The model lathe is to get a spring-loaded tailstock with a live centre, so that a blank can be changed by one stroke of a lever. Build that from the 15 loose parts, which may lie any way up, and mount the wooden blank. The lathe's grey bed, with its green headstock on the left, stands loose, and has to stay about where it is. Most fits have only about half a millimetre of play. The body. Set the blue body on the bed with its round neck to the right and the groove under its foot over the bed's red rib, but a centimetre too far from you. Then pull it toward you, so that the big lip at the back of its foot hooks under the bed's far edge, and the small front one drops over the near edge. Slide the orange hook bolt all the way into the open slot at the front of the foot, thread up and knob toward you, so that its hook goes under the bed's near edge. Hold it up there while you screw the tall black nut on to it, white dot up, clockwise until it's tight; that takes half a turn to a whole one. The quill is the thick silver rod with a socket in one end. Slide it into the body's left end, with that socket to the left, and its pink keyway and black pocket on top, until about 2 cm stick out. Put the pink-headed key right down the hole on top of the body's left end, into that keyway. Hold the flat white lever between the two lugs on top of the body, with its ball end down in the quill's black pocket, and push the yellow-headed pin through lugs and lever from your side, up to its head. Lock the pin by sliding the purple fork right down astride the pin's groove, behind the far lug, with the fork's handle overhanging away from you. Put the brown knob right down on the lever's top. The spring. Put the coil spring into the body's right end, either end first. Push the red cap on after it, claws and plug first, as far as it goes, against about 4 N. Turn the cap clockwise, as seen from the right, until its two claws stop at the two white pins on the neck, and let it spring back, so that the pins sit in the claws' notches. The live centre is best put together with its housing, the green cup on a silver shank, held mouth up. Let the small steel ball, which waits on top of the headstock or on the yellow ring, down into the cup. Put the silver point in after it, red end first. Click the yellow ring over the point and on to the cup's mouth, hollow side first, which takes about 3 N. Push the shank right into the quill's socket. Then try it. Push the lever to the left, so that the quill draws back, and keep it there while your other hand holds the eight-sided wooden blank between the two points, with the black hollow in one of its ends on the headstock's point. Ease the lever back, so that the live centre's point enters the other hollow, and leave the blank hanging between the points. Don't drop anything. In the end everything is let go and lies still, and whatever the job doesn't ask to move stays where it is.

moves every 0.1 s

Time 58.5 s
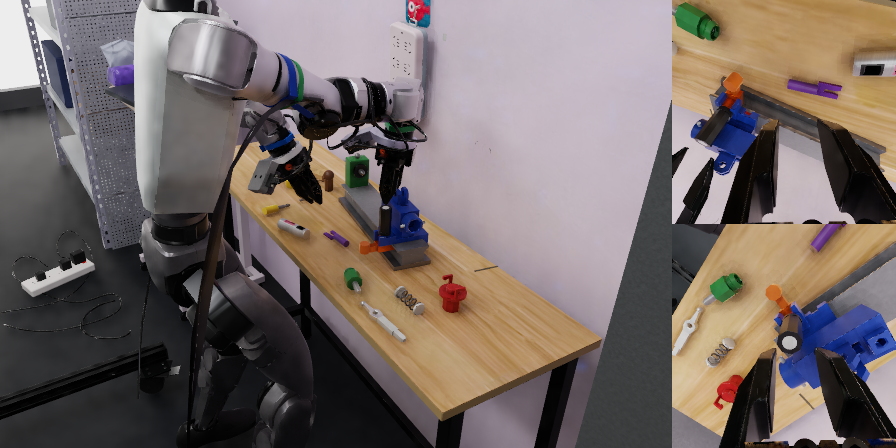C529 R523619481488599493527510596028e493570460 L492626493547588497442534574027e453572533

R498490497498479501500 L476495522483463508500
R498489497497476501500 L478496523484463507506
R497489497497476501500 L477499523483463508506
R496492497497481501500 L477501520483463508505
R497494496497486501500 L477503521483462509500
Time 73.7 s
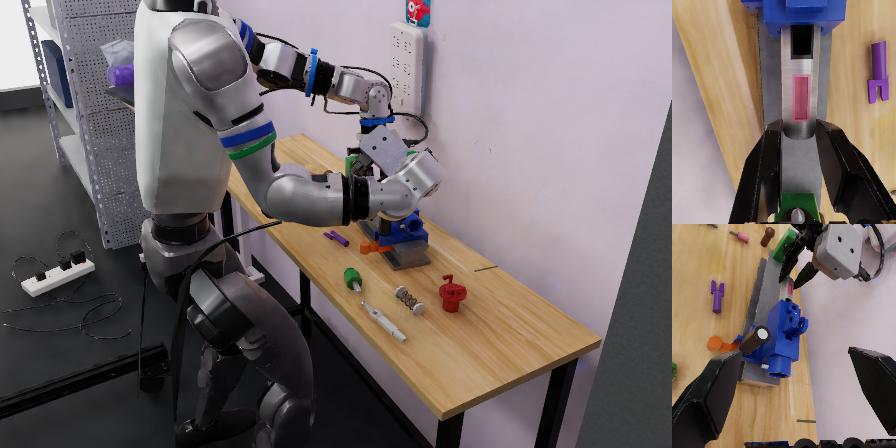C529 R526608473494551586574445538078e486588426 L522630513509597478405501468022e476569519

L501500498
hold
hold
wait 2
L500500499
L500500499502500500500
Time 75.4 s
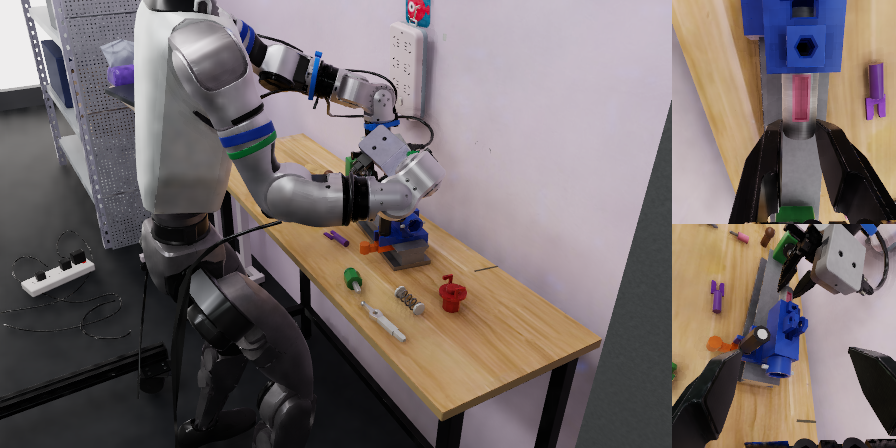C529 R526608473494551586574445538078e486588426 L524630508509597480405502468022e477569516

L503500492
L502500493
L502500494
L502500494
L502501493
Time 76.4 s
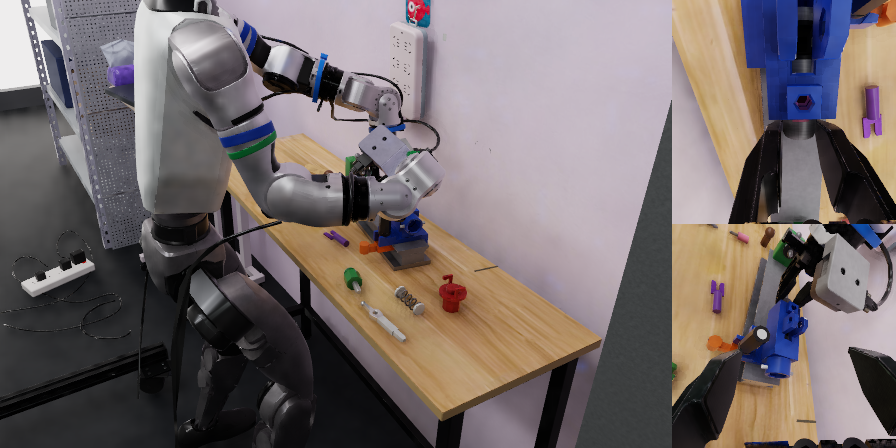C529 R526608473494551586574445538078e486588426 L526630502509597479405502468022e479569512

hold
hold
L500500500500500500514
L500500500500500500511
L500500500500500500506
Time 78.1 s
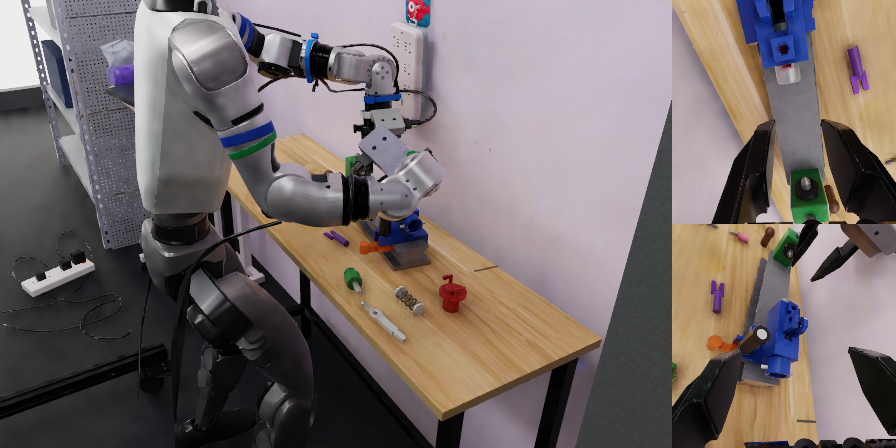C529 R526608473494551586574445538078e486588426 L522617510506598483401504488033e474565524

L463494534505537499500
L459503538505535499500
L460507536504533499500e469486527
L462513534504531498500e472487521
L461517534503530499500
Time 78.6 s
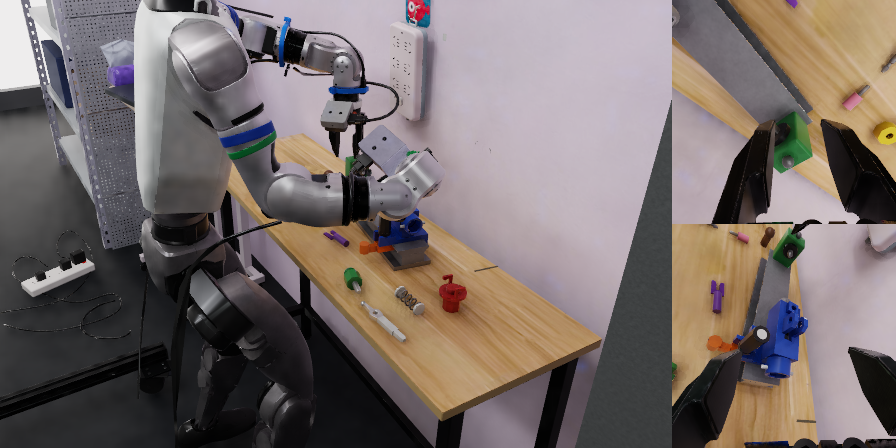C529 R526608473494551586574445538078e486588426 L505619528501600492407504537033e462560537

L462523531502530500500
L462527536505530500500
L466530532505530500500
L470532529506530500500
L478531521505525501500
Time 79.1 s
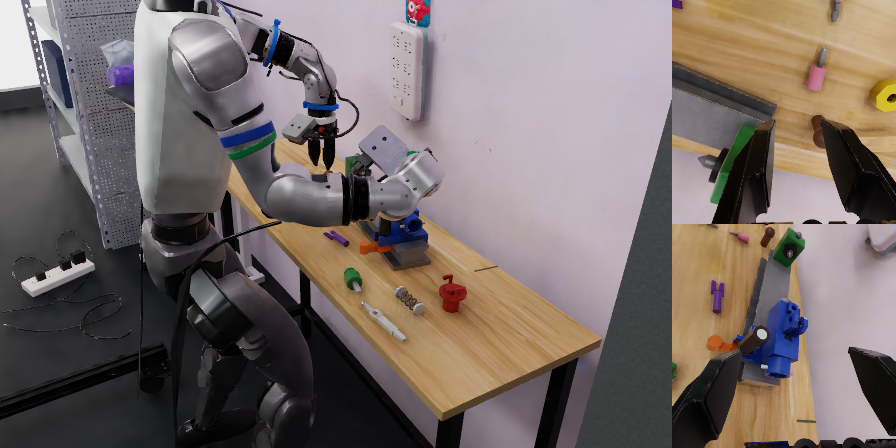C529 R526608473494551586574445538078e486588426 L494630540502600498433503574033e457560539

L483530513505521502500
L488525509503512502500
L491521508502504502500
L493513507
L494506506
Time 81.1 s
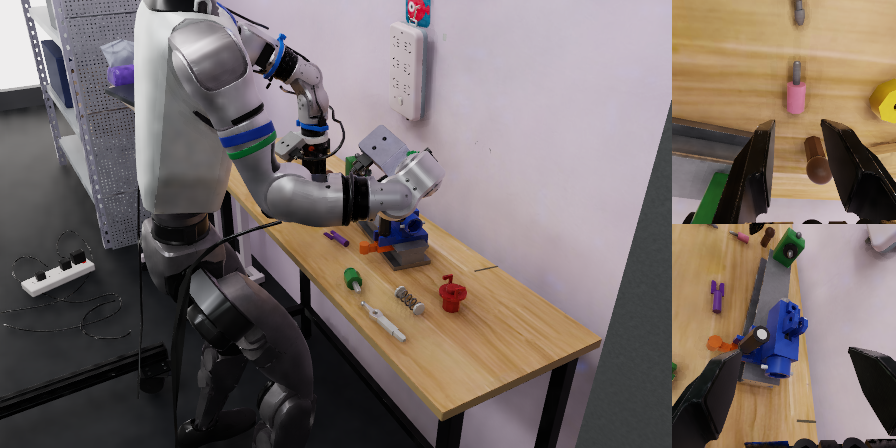C529 R526608473494551586574445538078e486588426 L490640542501600500444500583033e460564535

L501518501
L499519501
L498516503
L499512503
L500508503502501501492
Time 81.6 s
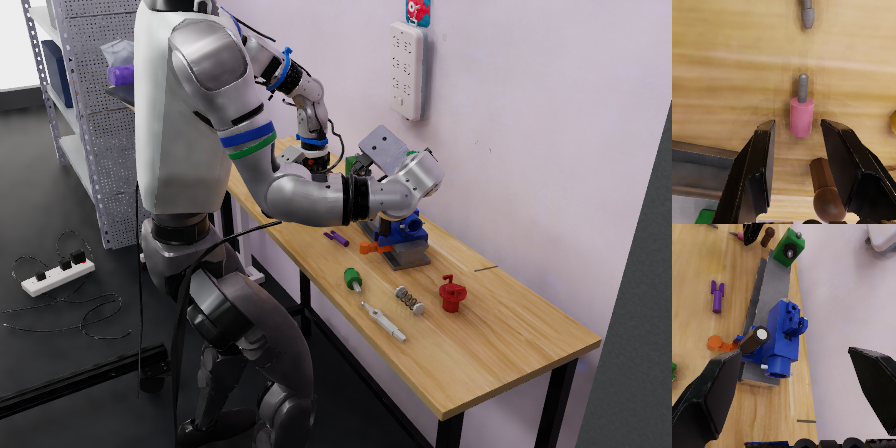C529 R526608473494551586574445538078e486588426 L490647542501600500444501583033e463568532

L501505503501501501492
L501502502501501500491
L500501503501501500495
hold
hold
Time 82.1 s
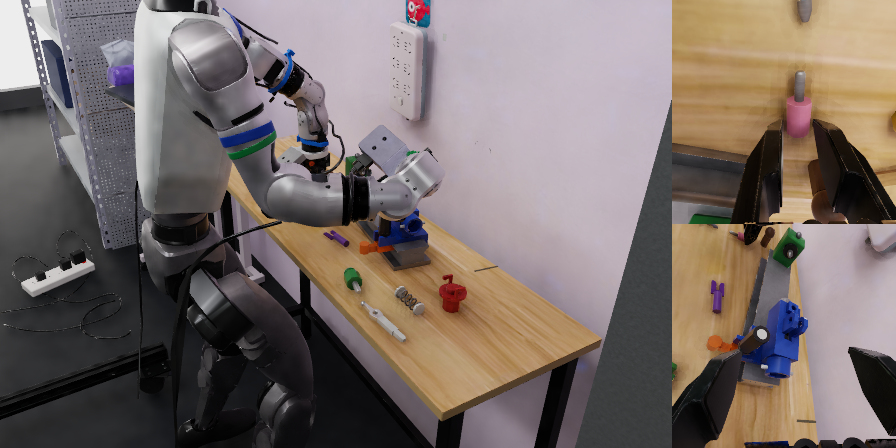C529 R526608473494551586574445538078e486588426 L490648543501600500444500583021e465569530

hold
hold
L501500500501501501480
L501500500501500500480
L501499500500500500486
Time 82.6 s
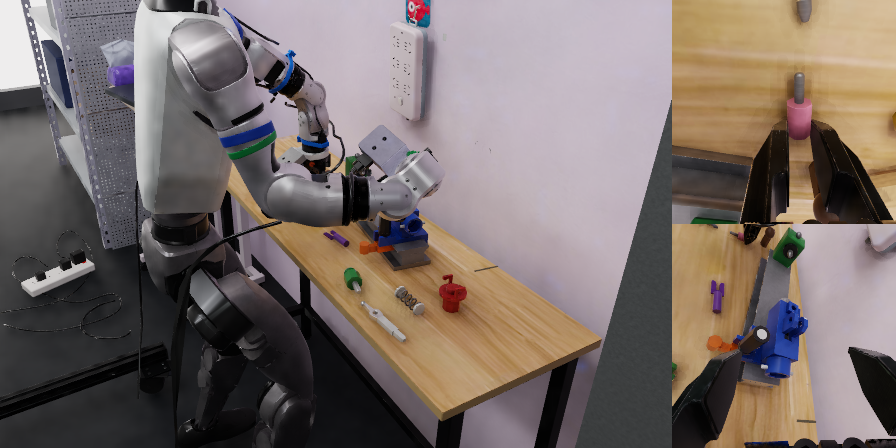C529 R526608473494551586574445538078e486588426 L490648542501600501445499584015e465569530

L501499499500500500487
L499500501500500500487
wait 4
L500497500
L500495500
L500489499
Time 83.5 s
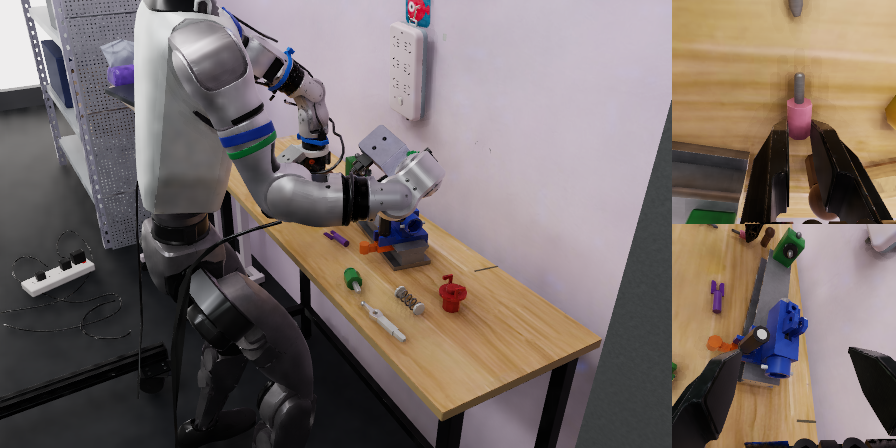C529 R526608473494551586574445538078e486588426 L490647544501600503446498584015e463568532

L500485497
L501481495499501496490
L503479492499503493490
L508478489501506486490
L514477486501508482490
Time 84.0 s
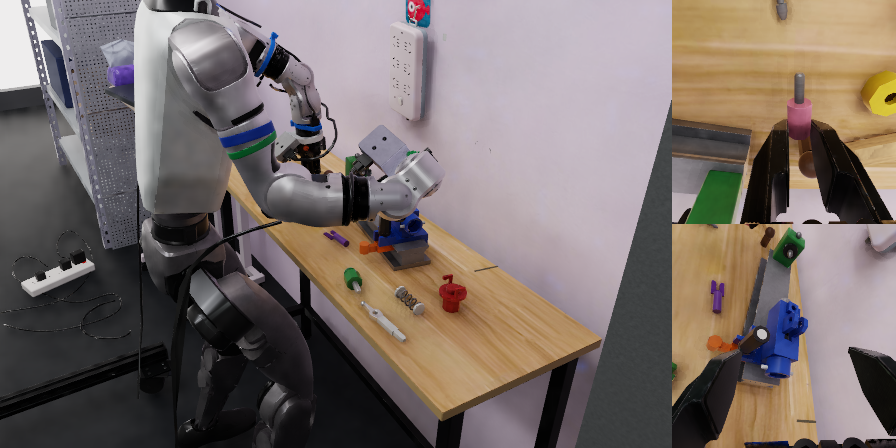C529 R526608473494551586574445538078e486588426 L489640544506600504448500585015e455563538

L521472479502511476490
L528466474503513472490
L537458463505515466490
L545452455505516462490
L551450448505516460490
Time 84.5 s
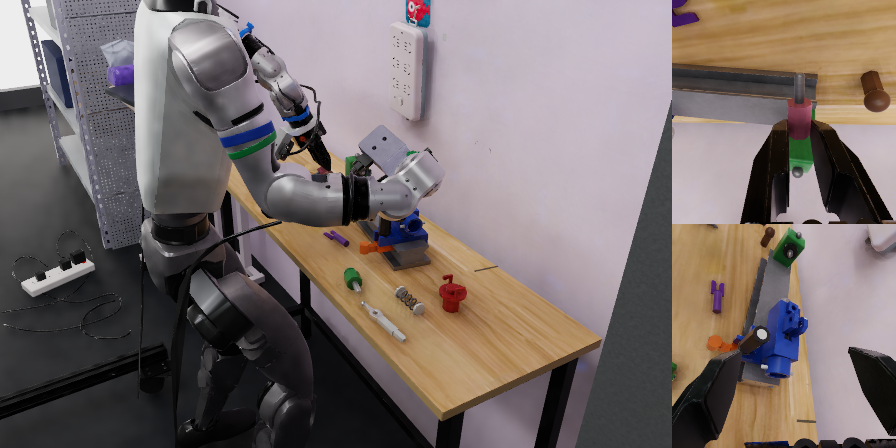C529 R526608473494551586574445538078e486588426 L498627532544590504467512594015e443558542

L552450447506516461490
L550454447506516462490
L547458446506516463490
L536469457505513469490
L528476466504510474490
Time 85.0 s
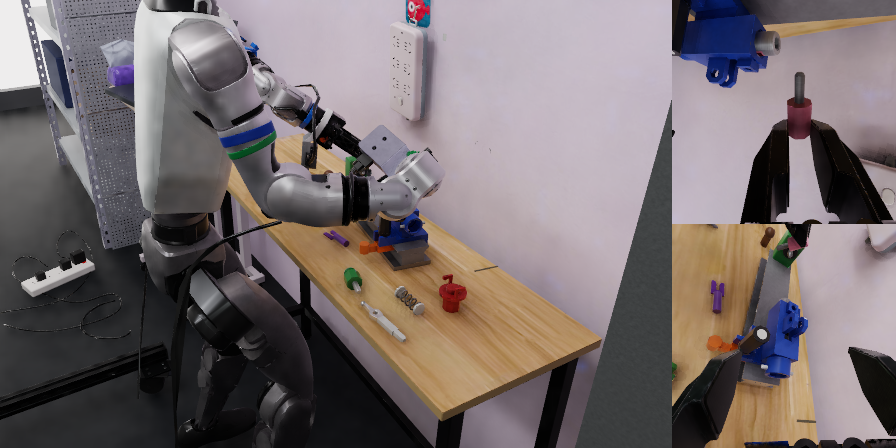C529 R526608473494551586574445538078e486588426 L518609509585553493499515599015e447566538

L521484479504508479490
L517488480503507482490
L513492482502507484490
L508498481501507486490
L507502482502508484490
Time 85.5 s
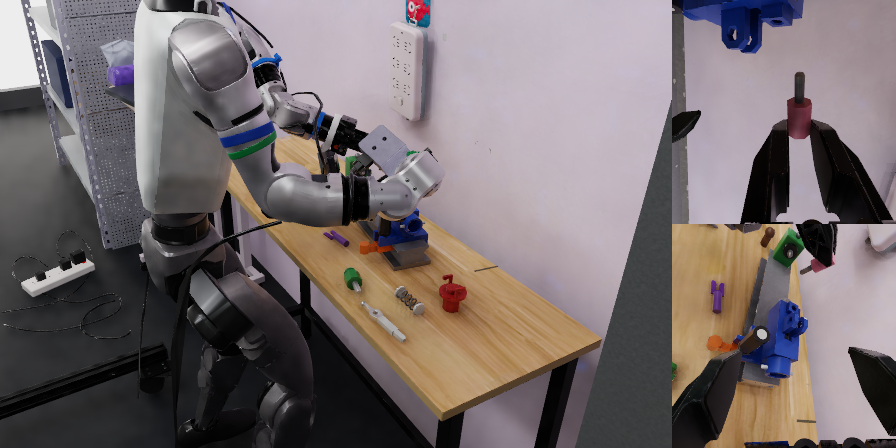C529 R526608473494551586574445538078e486588426 L526605501594529485513508599015e459566535

L508503483502508482490
L505506488502508481490
L504506495503507481490
L503505496503507483490
L503506498502505487490
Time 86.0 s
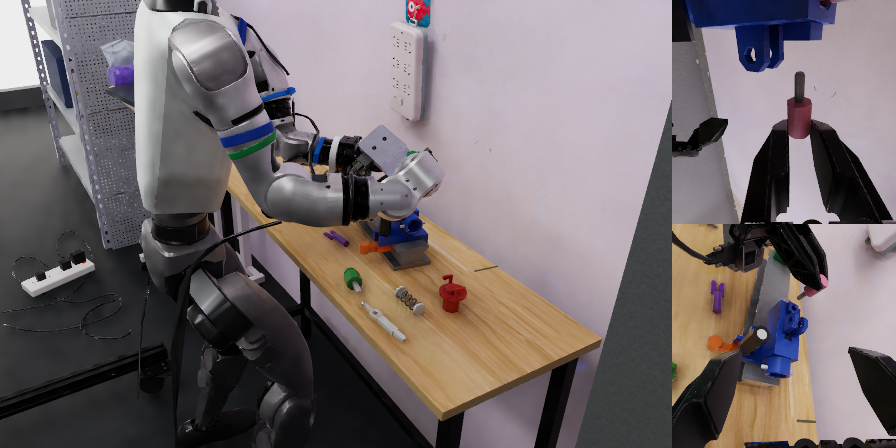C529 R526608473494551586574445538078e486588426 L528609496596507474526499597015e467573525

L503503498501503491490
L504502501500501495490e504508487
L503500501e506502492
hold
hold
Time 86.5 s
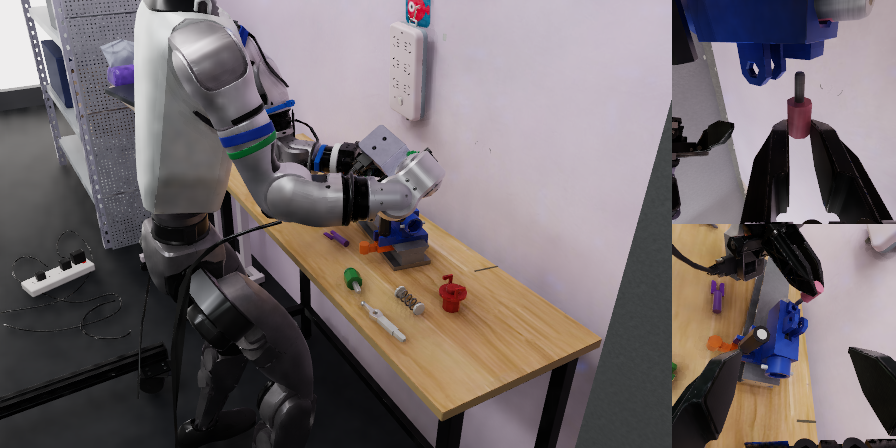C529 R526608473494551586574445538078e486588426 L529610496596502472528497596015e467576521

L501498499
L501498499
L501498499
hold
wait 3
L500503500
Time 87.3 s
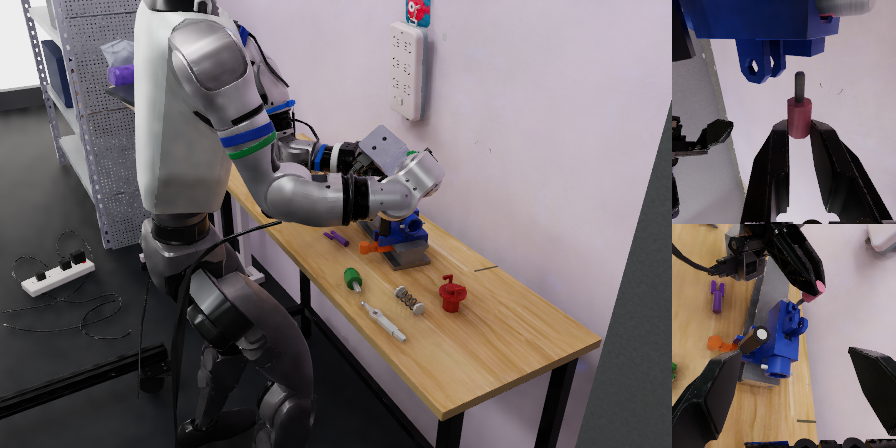C529 R526608473494551586574445538078e486588426 L529610496596501472528497596015e467576521

L500506501499500499490
L500506502
L500503503
L500500503
L499501501
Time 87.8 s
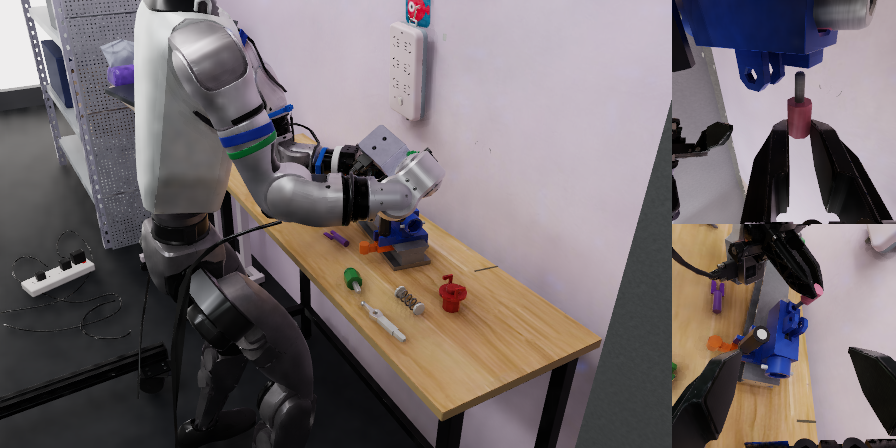C529 R526608473494551586574445538078e486588426 L529611496596500472528497596015e466578519

L499501501
L499502501
L499502501
L499501501
hold
hold
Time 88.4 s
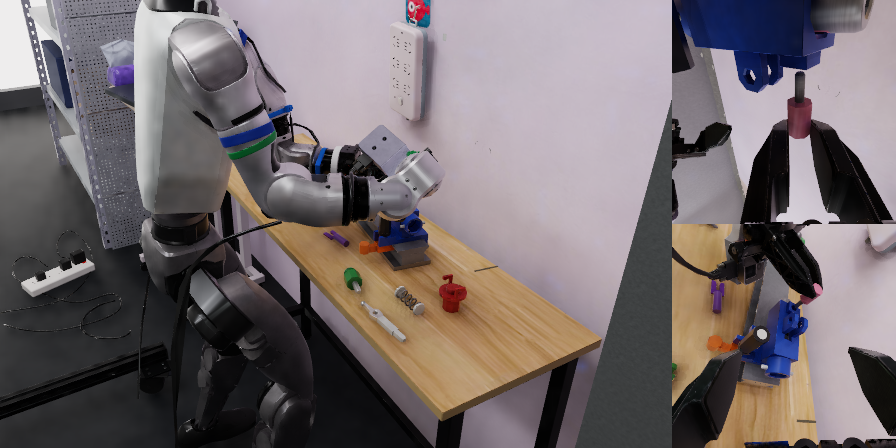C529 R526608473494551586574445538078e486588426 L529611496596500473527498596015e465579519

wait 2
L499501500
hold
L500503500
L500506500
L500507501
L501507501
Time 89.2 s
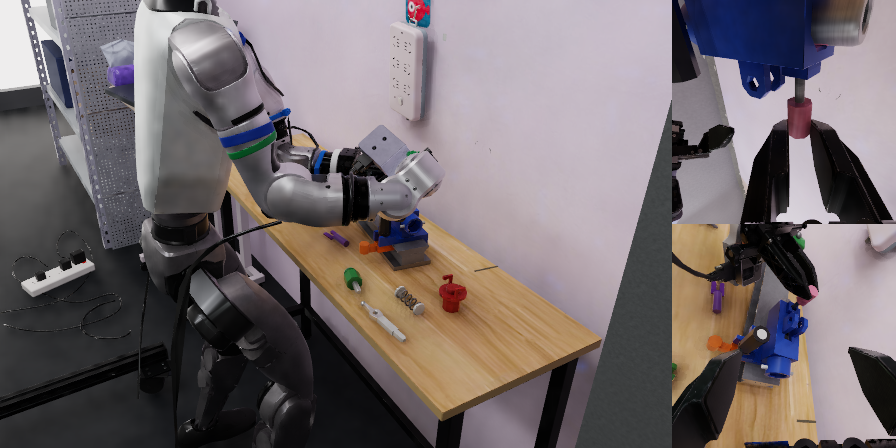C529 R526608473494551586574445538078e486588426 L529612496596499472528498596015e464580518

L501509500
L500510500
L500510500
L500510500
L500508500
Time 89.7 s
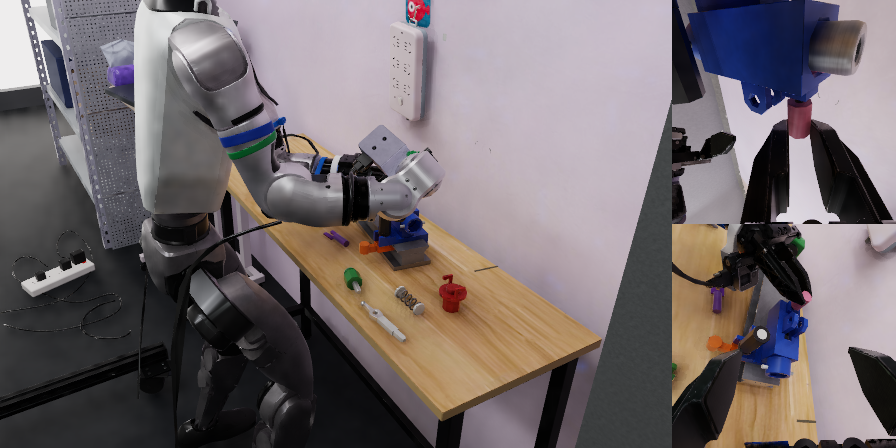C529 R526608473494551586574445538079e486588426 L529616496596499472528498596015e462584513

L500505501
L500502500
L500502500
L500502500
L500502500
L500502499
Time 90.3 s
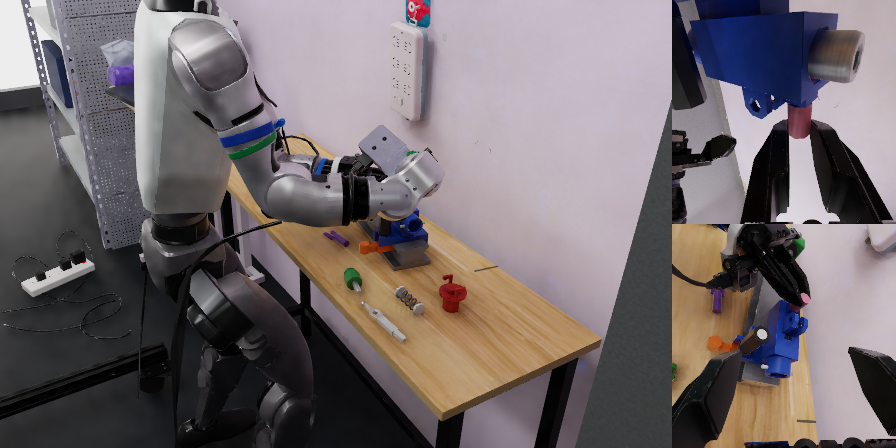C529 R526608473494551586574445538079e486588426 L529616496596500472528498596015e461584512

hold
hold
hold
hold
L499500500500500500514
L499500500500500500512
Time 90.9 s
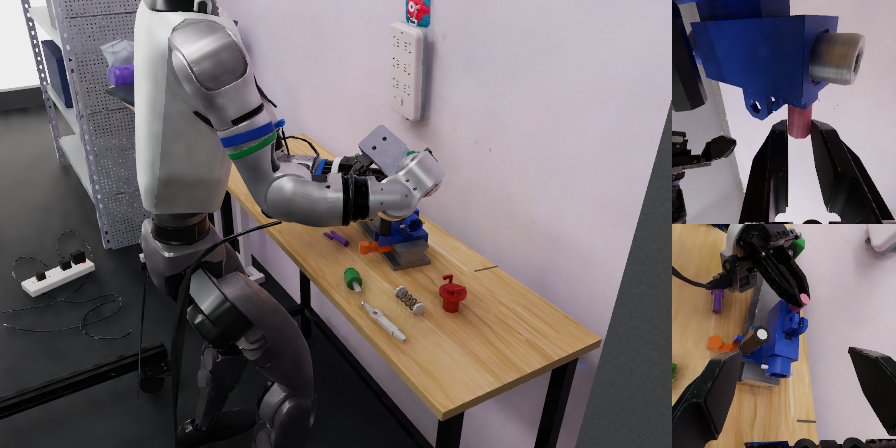C529 R526608473494551586574445538079e486588426 L529617496596500472528498596020e461585512

L499500499500500500509
hold
hold
hold
R509490503504505501500 L496499501
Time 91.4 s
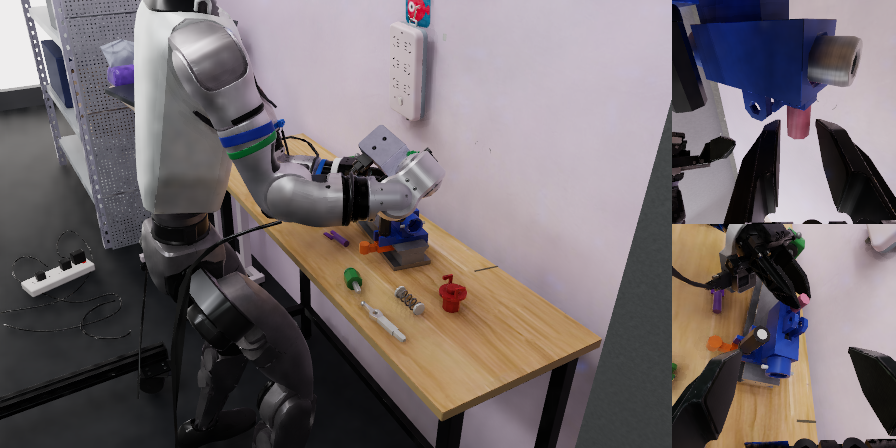C529 R526608473494550586575445537079e486588426 L529617496596500473527498596025e461584513

R518481505508511502500 L492498502
R536463507515522503500 L483498504
R548450506521530504500e503498502 L476498503
R555445497523534505500e504498501 L473497507491501502500
R555445490524535505500 L473496509481501505500
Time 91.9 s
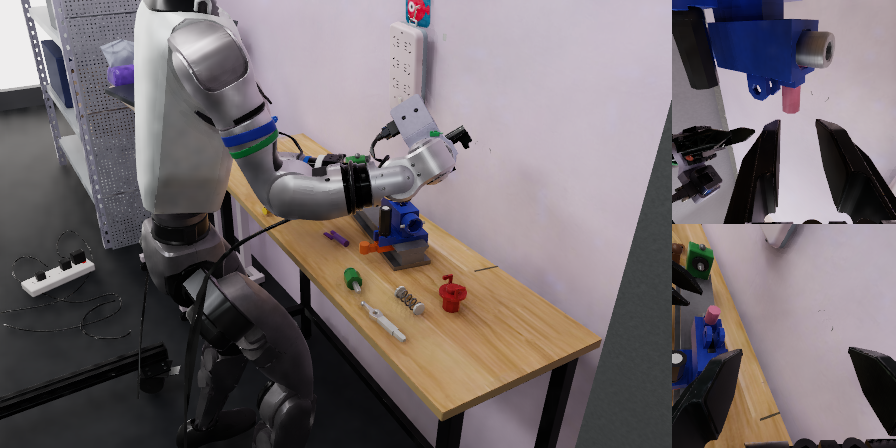C529 R543592474526529592583445494079e487588428 L520617500596501472528502596025e458582519

R553450480524535506500 L474497515472499510500
R553452470524536506500 L477496518468497512500
R549460456523536507500 L475498521465496516500
R545465450523536507500 L472502521463496520500
R540473441522536508492 L468505522463496524500
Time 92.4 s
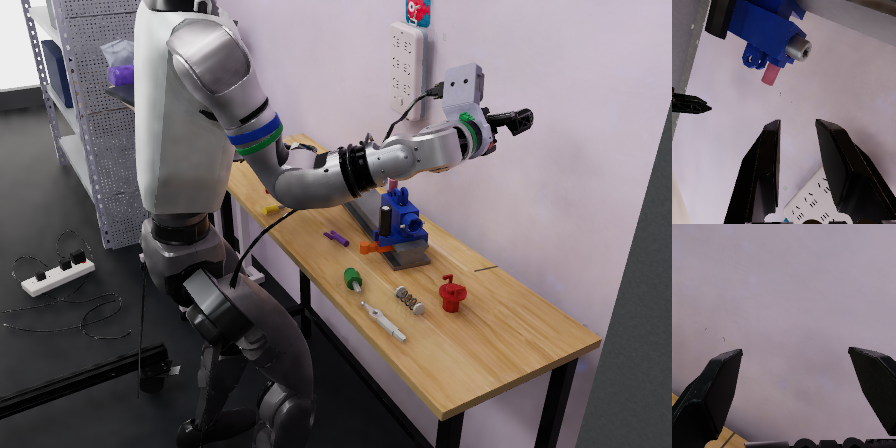C529 R564574459570503572568466435077e489586433 L507617510596513474517549585025e448575532

R536478437521536508492 L466507520463497527500
R529488431521536510489 L463510519465496529500
R524494429522536511494 L461513518466496531500
R517504427522535513491e507495500 L458516516469495533500
R512510427521534514494e508494498 L457517515471495534500e486470509
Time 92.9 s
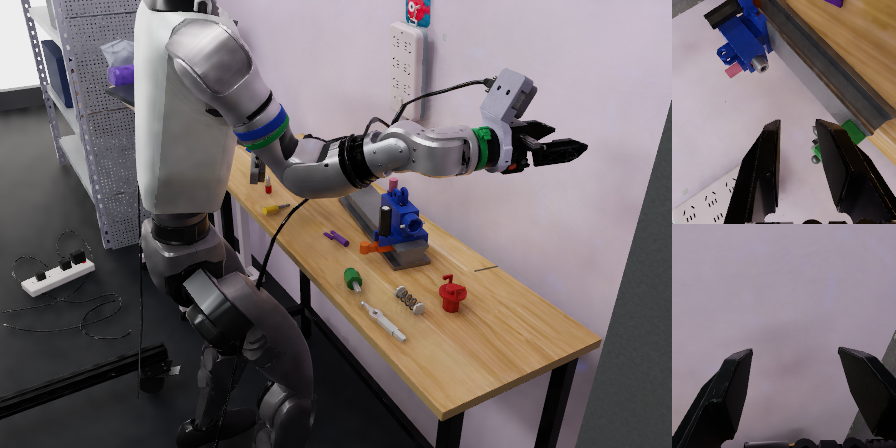C529 R576571427597501524524501403062e492584435 L490622521585542469480581555025e439560541

R503519430522532515490 L455518513474494535500e489475506
R498526433522531516493 L454519512477493535500
R491535438522530518490 L453520513480491538500
R486542443522529520494 L450521512482489540500
R479550451522527523490 L449521510484486541500
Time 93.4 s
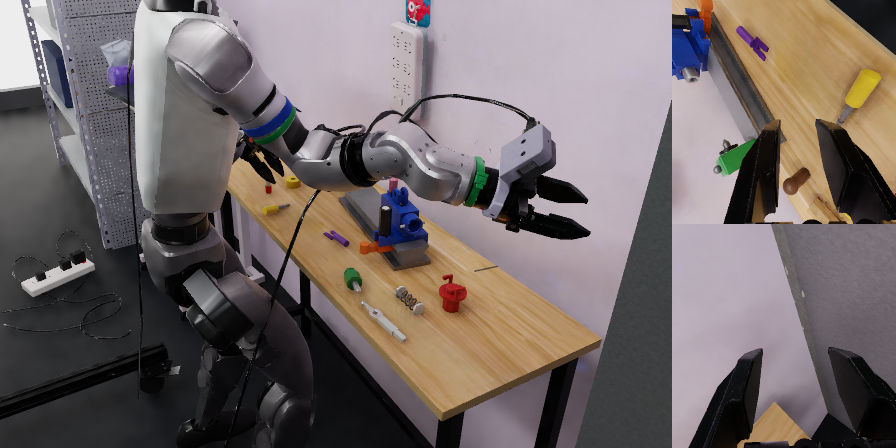C529 R572586399595527482473534410047e496581435 L471631527557572461433569528025e437553543

R474555458522526525493 L450520508487483541500
R469560471522523527490 L454517506490480540500
R465562481523521529493 L458515503492478539500
R460562496523517531489 L465513500494474536500
R458560506523514532492 L470511498496471534500
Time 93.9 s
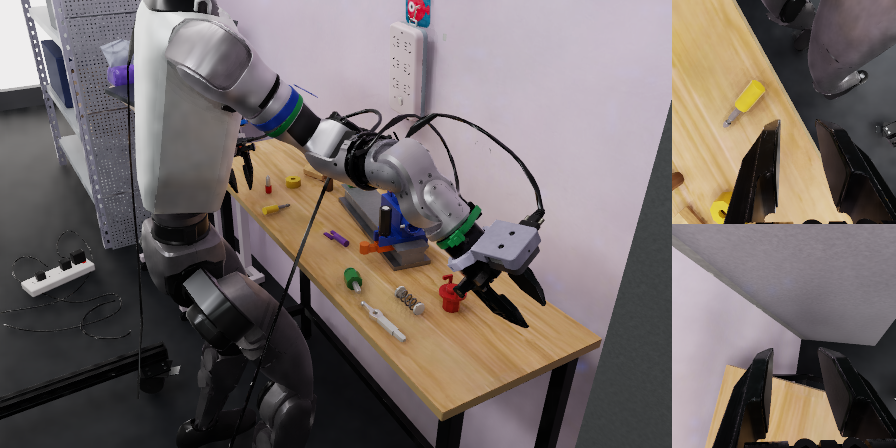C529 R559610389569566470434542438033e500577434 L454638530524590463403526500025e438553543

R455556522523510534492 L477509496499467531500
R454552531523507535500 L482507495501465529500
R453544545523502535500 L487505495502462526500
R453537551523498534500 L489503496504460524500e496500500
R455525560522493533500 L495501497505458520500e495500499
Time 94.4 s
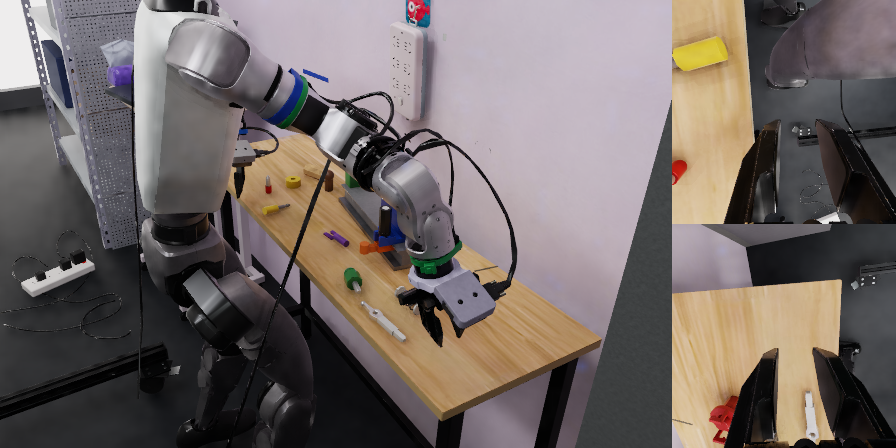C529 R537633406520598499411518458025e503572434 L448642528502596473416486447025e438552543

R457517563521489531500 L501499497506457516500
R464509560518487526500 L506498498507456512500
R469504553515486522500 L506497496508456509500
R481507534509490513500 L508496494507456505500
R490513519504494506500 L510495493507456501500
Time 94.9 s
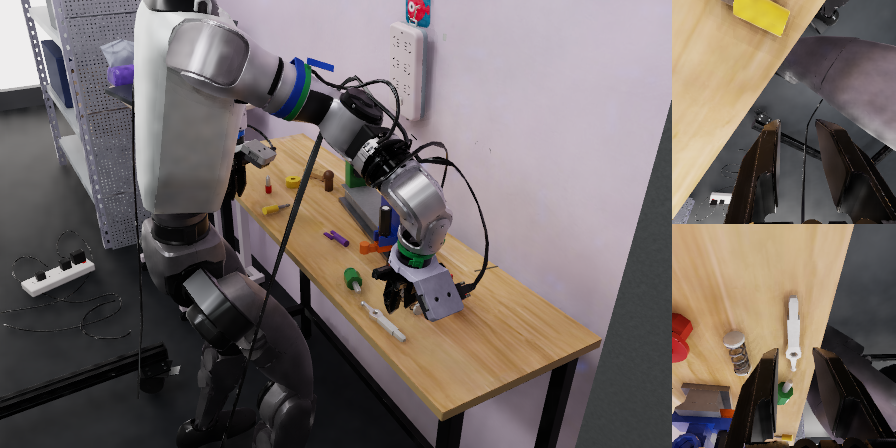C529 R523638428487596524414501449025e505569436 L451641528502599486467487407025e437553543

R498511506500496501500 L513495493508456497500
R501505502 L516494495509455495500
R504500501 L519492495509456491500
R503499500 L520491494509456488500
R503499499 L521491491509458485500e481516492
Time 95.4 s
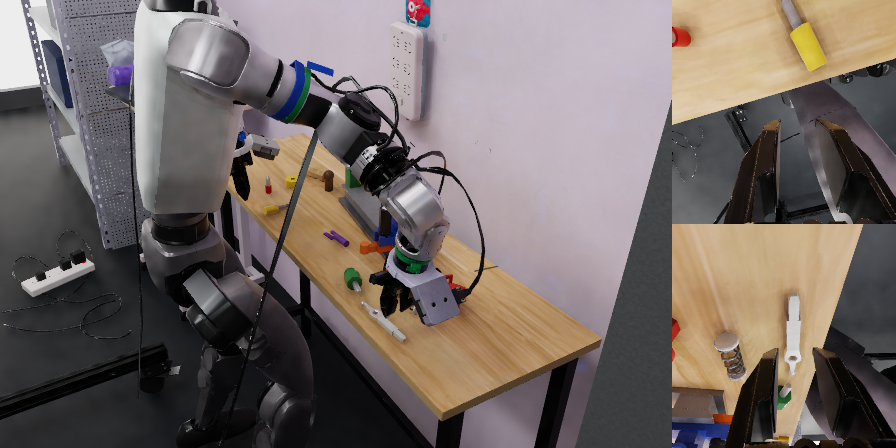C529 R523640430486596524415501448025e504571435 L456639525515599505528501404025e433555541

R502498499 L522490489510459483500e480525489
R502499498 L523490492510464482500
R502499498e503495498 L524489496510469483500
Re503495498 L517499501507482489500
L512507504503492494500
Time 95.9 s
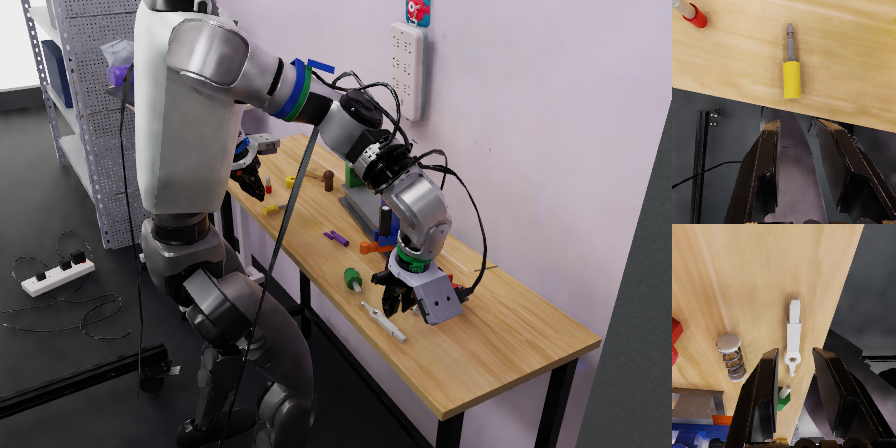C529 R523640429486596522415500447025e505570435 L463638521527593525566501425025e427566536

L505508507502498498500
L502503504
hold
L501499498
hold
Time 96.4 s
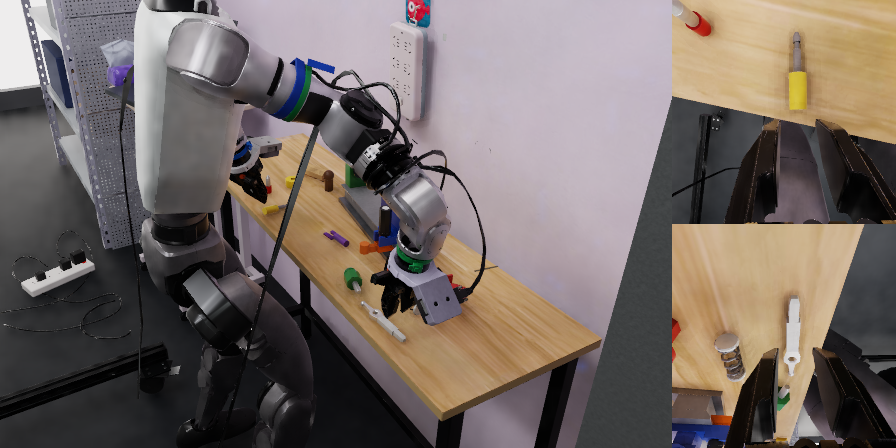C529 R523640429486596523415500447025e505570435 L463640523528592527567502426025e428567536

hold
hold
hold
hold
hold
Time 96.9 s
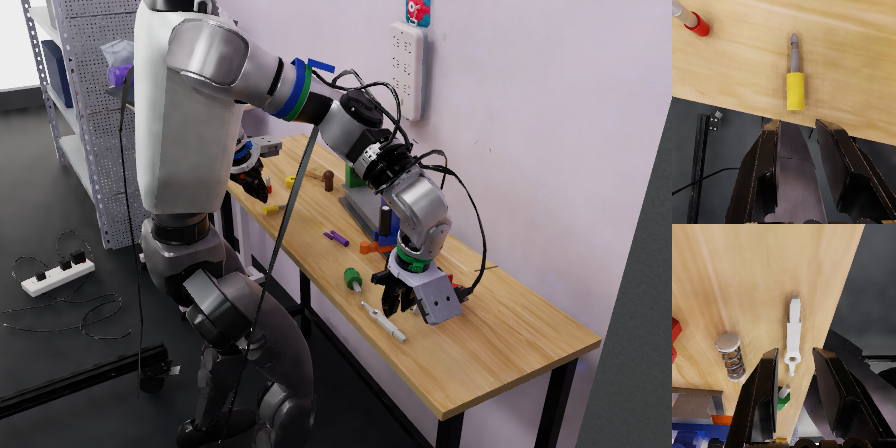C529 R523640429486596523415500447025e505570435 L464639522528592527567501426025e428567536

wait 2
R498506502 L502507502
R497513503 L504513504499499500500
R496518504 L505517507
R496519506 L504517508
R498515505 L504515507
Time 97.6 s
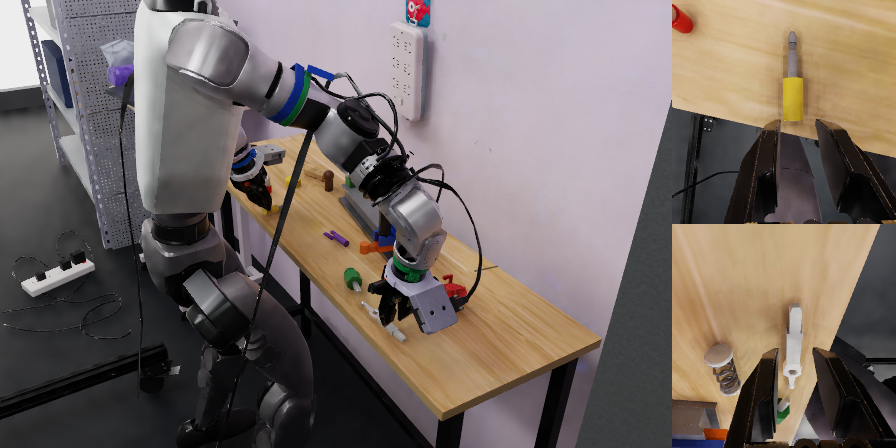C529 R522645430486597522416500446025e504572434 L466645523528592526568499427025e429570534

R499512504 L503513507
R499509502 L502508506
R498507502 L502505505
R498504502501501500492 L502503504501501500495
R498502501500501500492 L502502503501501500495e496502497
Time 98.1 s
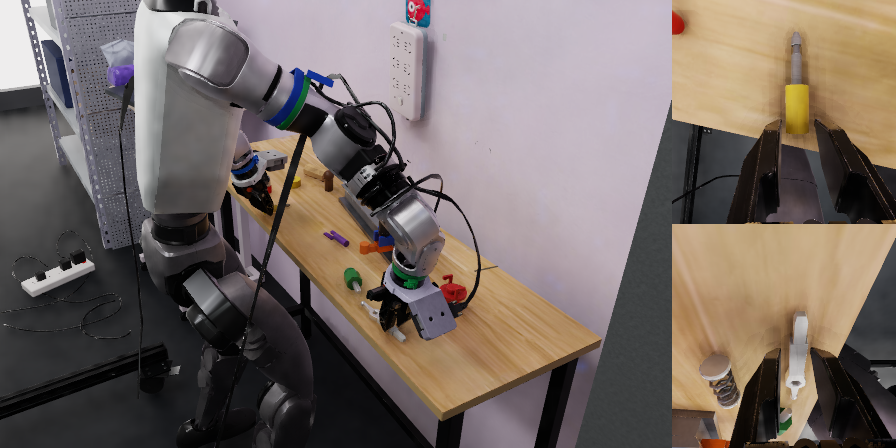C529 R522648431487597522416501446020e503574432 L466648524528592526568500427022e430572534

R498502501500501501495 L501501503e496501498
R497502501 L501500503
R499501501 L502499504
R498501500 L501499503
R498501501501500500483 L501499503501501500480
